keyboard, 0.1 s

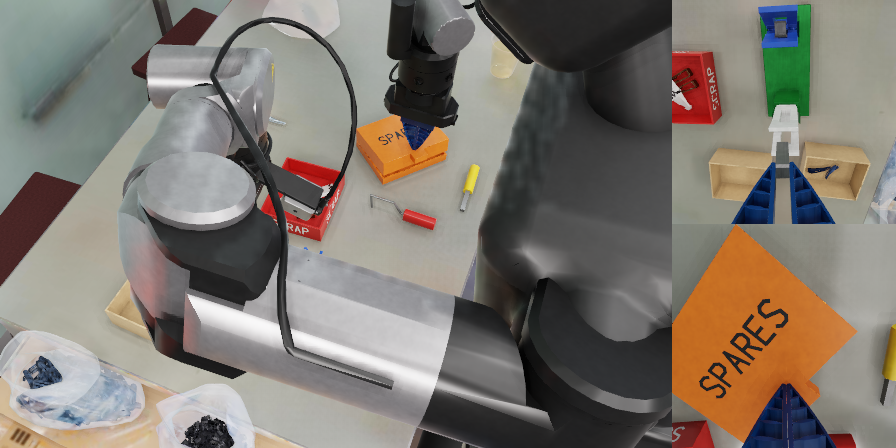R 140 869 774, -1 100 0, 93 1 -38, 0. L -129 744 522, 1 100 6, -29 6 -95, 9. Camera 937, 0 82 57, 100 0 0

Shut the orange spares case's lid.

R> f2 s1 L> a1 f3 k1 x9
